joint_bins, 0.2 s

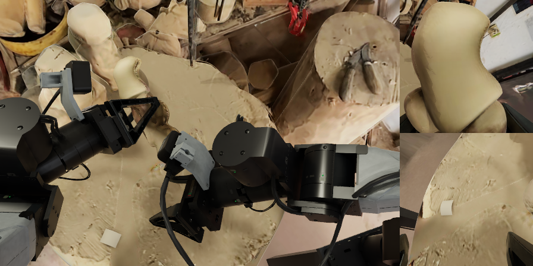R joints 58 88 52 -5 -12 16, 190 68 123, 20 73 -65, 79 -51 -34, 82. L joints -18 86 34 40 47 -47, 328 76 180, 41 -90 -14, -45 -34 82, 63. Camera 86 119 615, 36 -25 -90, -29 -95 14

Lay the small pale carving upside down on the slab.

105 121 131 118 94 126 239 130 138 125 164 135 112 60
